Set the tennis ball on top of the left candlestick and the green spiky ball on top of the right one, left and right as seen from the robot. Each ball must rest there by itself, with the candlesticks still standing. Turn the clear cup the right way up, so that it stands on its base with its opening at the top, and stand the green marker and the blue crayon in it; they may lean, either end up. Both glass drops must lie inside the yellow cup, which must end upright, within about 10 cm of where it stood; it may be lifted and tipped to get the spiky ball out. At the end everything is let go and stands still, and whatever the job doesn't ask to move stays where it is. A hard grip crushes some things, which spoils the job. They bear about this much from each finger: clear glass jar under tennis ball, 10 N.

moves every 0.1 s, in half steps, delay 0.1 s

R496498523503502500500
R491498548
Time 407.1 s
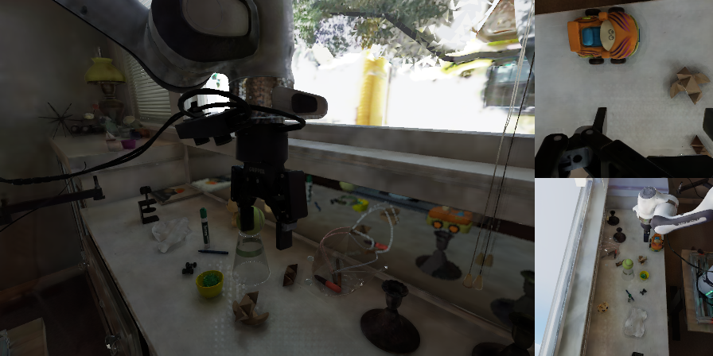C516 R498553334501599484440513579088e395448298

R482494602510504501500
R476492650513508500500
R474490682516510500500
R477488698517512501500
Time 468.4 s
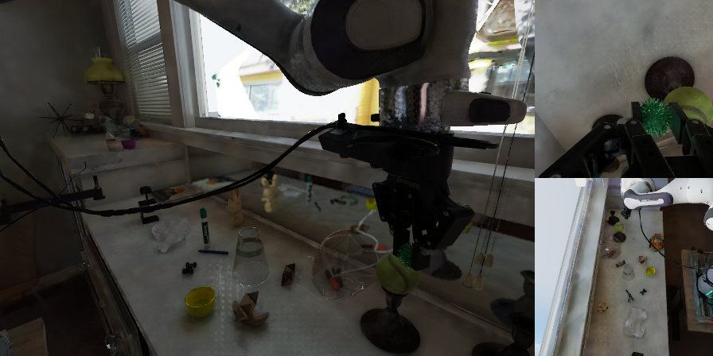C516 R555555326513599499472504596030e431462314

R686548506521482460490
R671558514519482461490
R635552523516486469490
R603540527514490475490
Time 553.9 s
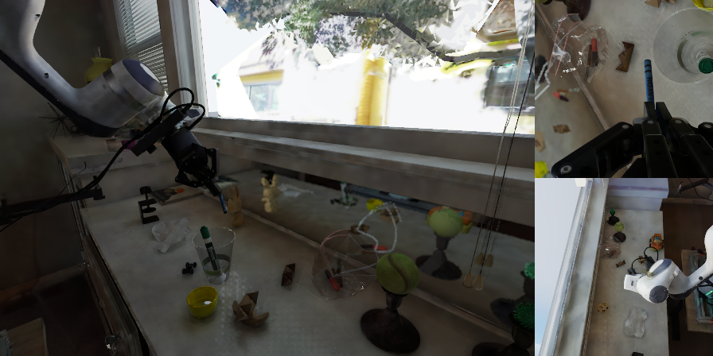C516 R470553395557578476423561517006e393449311

R499484433576642472494
R496490434573642470494
R493498437569642464494
R491502440568644463494
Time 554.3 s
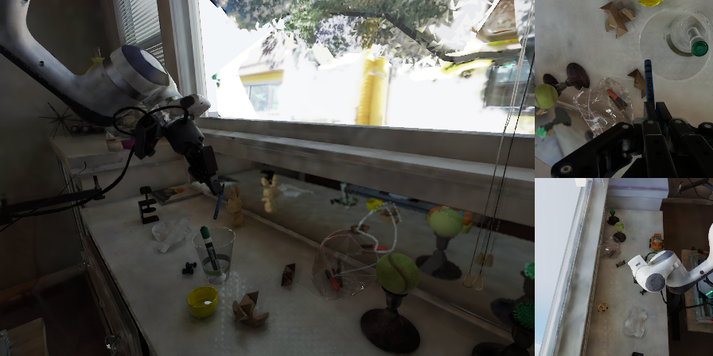C516 R472550387552580470461553575006e392448307

R490508447564642462494
R489510454560640459494
R490512463551626462494
R489512473544614467494
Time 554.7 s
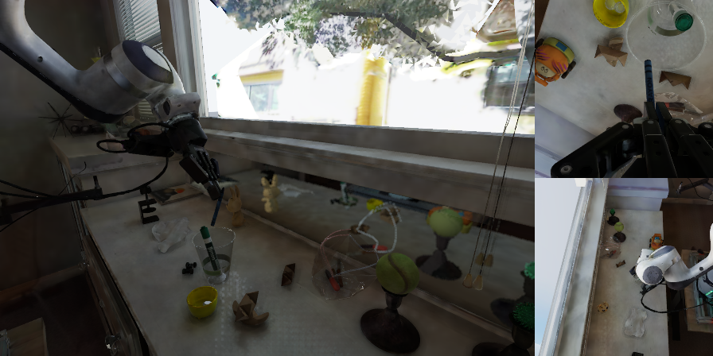C516 R473550379546581463531524592006e391448306

R486512483532588475494
R486512491523566482494
R486510498512542492494
R486510501506524500494
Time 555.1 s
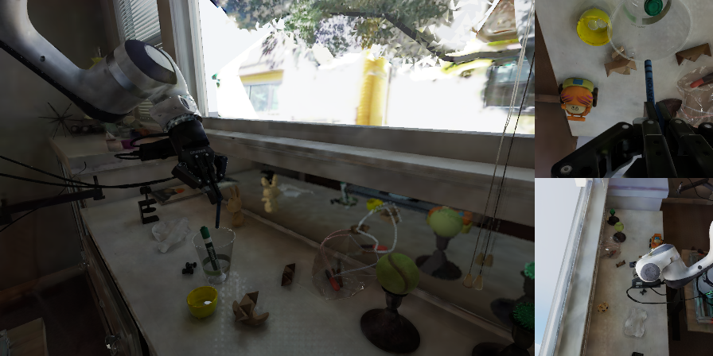C516 R473551375542581459568501573006e391448306

R486510504502514504494
R488510505500510506494
R488508505499508504494
R488508505499508504494
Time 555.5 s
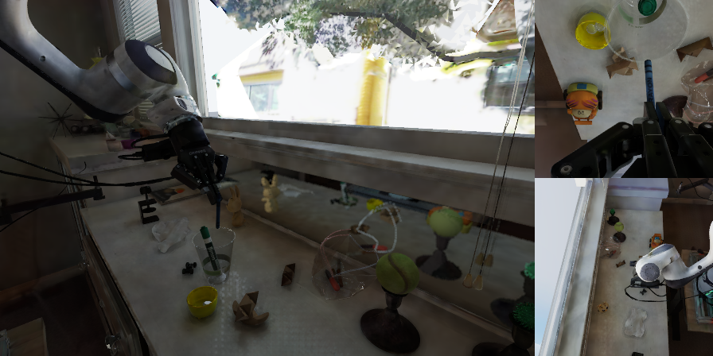C516 R472551375541581459572498569006e391448306

R491508508499506504494
R495506509
R501502508
R503500505
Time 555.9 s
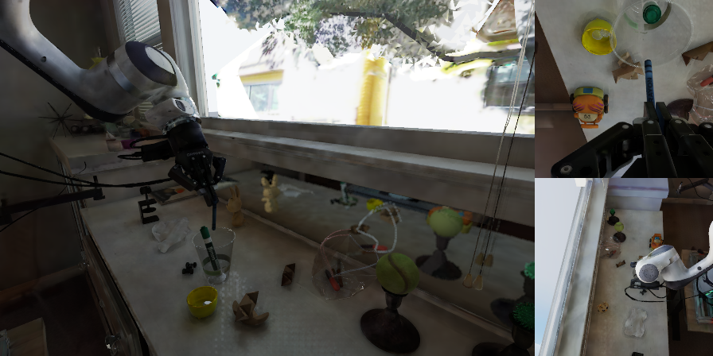C516 R471552375539582458574500567006e391448307

R503500503
hold
hold
hold
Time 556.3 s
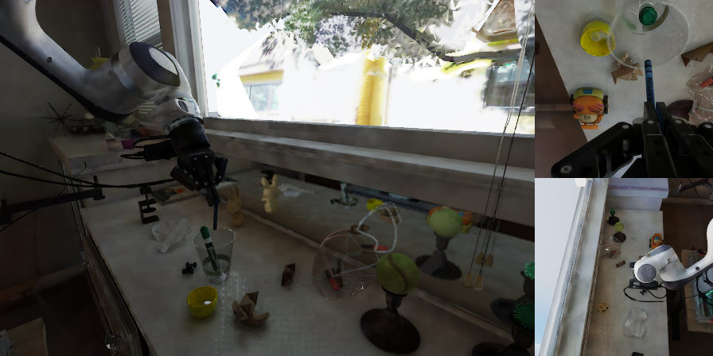C516 R471552376538582457574500567006e392448308

hold
R500516497
R500536497
R501566498
R503590497
R506606500
R508610499
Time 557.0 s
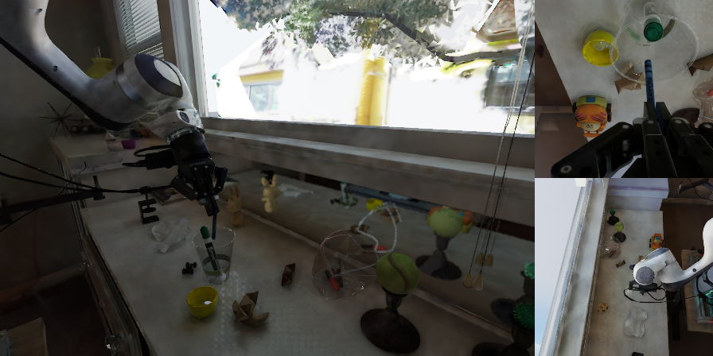C516 R470562375536582456576502565006e395449312

R511594499501494496494
R510576501501494496494
R510554501503494497494
R509542502504494495494
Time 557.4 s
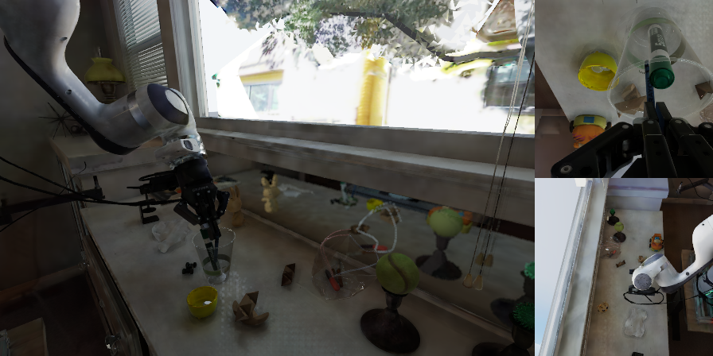C516 R470574375535582455576503565006e400450317

R510526501504494495494
R508516499504494495494
R508510499504494495494
R508508499504494495494
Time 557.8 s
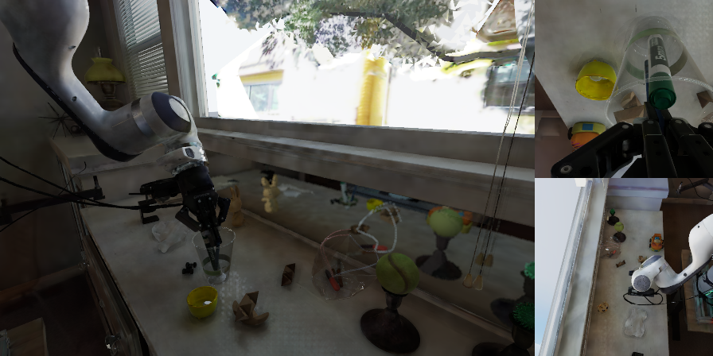C516 R470576375535582455576503565006e402451318

R508508499504494495514
R508508499504494495509
R505506497503496497508
R504504495
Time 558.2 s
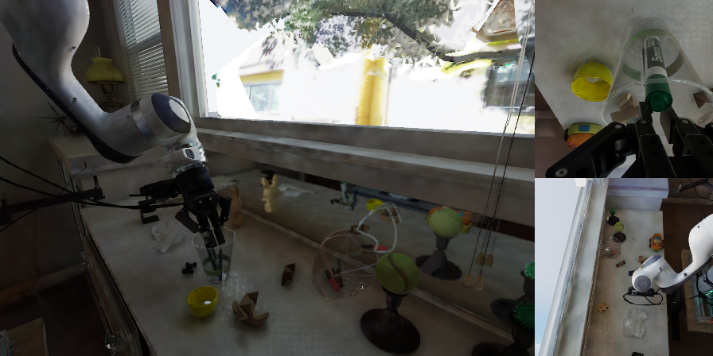C516 R471577376537582457575501566015e402451318

R501500496
R503498497
R501496498
R498494499
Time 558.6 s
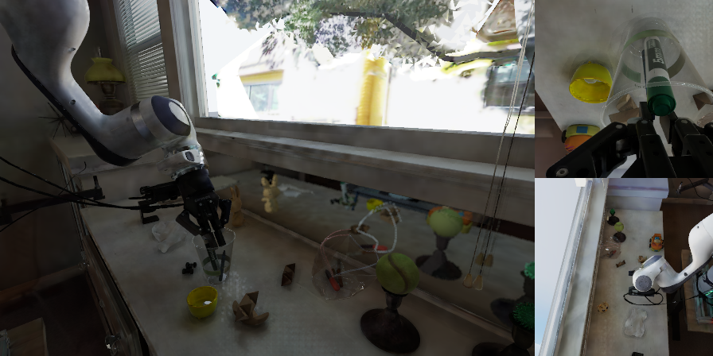C516 R471578375538582457574501567015e402451318

R498494499
R497496500
R497496500
hold
hold
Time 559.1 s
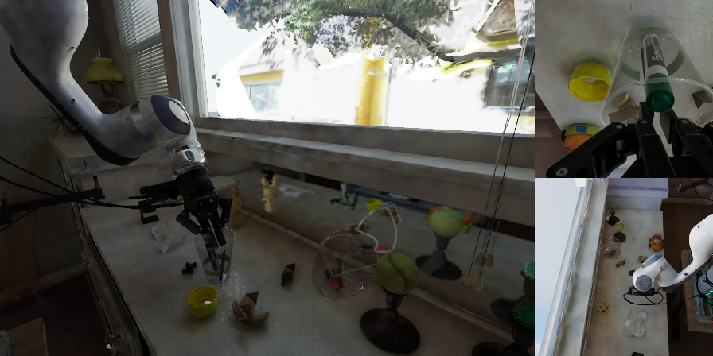C516 R472577375538582458574500567015e402451318

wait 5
R496484502
R492466506
R485438511502500501500
R477416515503500505500
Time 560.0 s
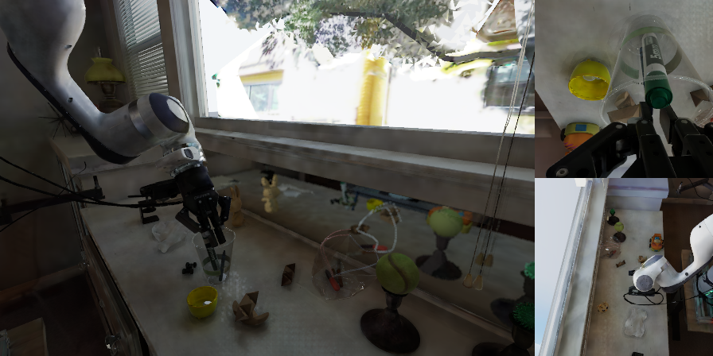C516 R471575376539582458574499567015e400450316

R465398507511500515540
R457390498520500522540
R460404492520500522540
R468424486517498520540
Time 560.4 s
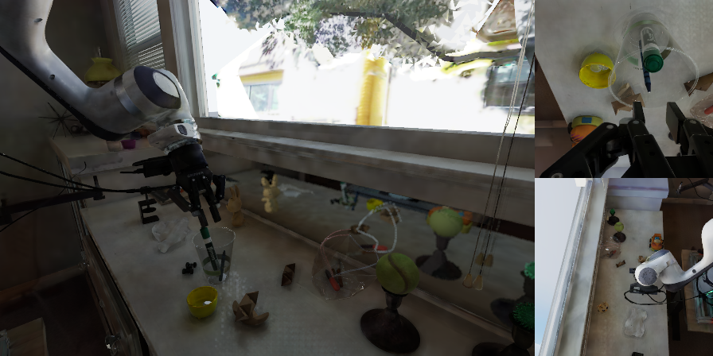C516 R467563378534587464575498567031e394448309

R475458484508498515540
R481486489504498511540
R485502493501498508535
R487506497499500507526
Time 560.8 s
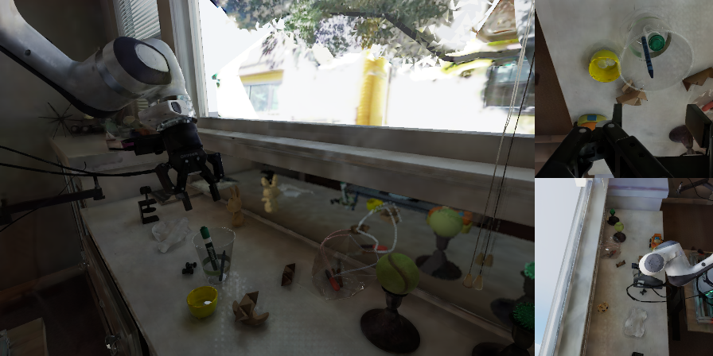C516 R465554376530590470574497567066e387447302

R490506499499500507518
R492504501499500507509
R494502500
hold
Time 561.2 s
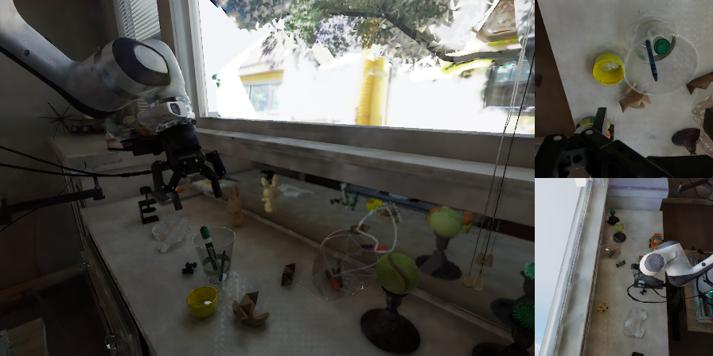C516 R464555376529591470574499567088e387447301

hold
hold
R503498503
R503498503
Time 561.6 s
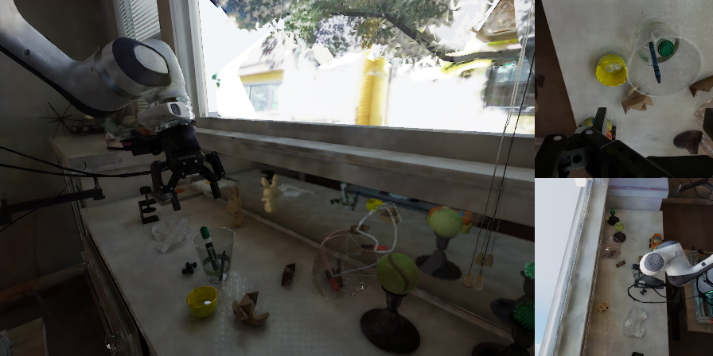C516 R463556376527591469574500567088e387447301

R505498504
R505498504
R503500503
hold
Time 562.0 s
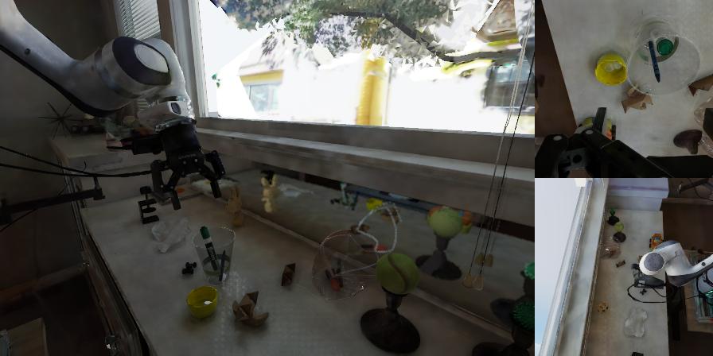C516 R464555376527591469574500567088e387447302

hold
hold
hold
hold
hold
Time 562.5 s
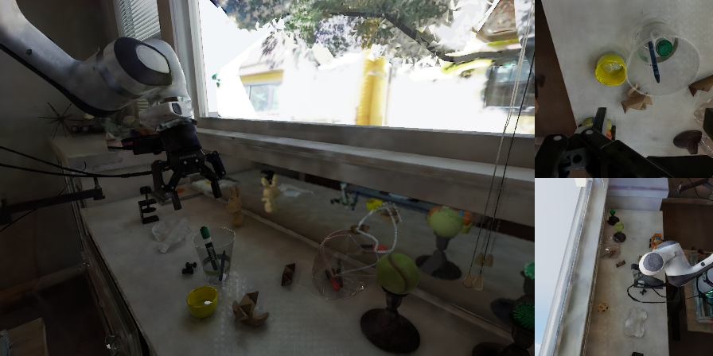C516 R464555376527591469574501567088e387447302

hold
hold
hold
hold
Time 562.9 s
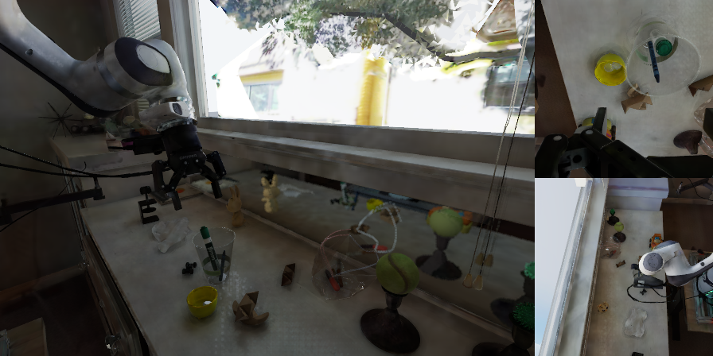C516 R464555376527591469574501567088e387447302

hold
hold
hold
hold
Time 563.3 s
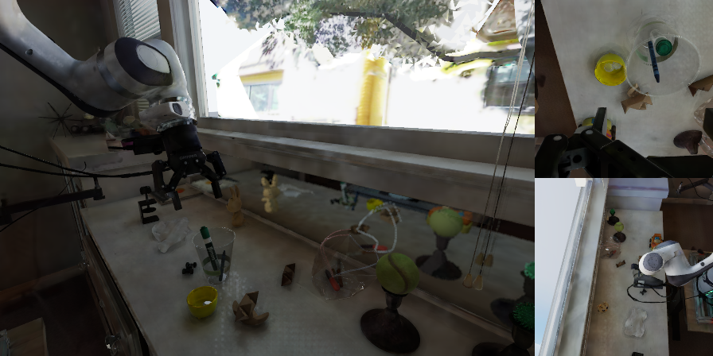C516 R464555376527591469574501567088e387447302

hold
hold
hold
hold
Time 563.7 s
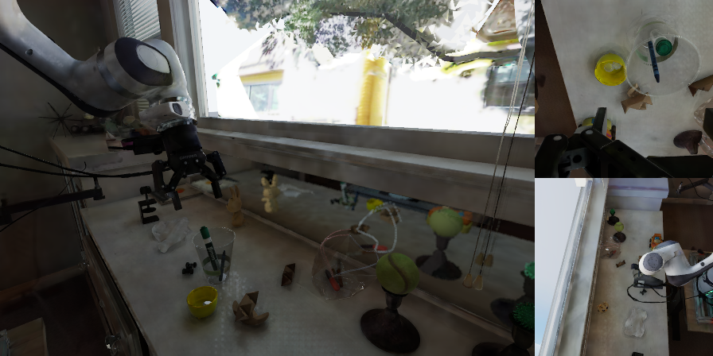C516 R464555376527591469574501567088e387447302

done
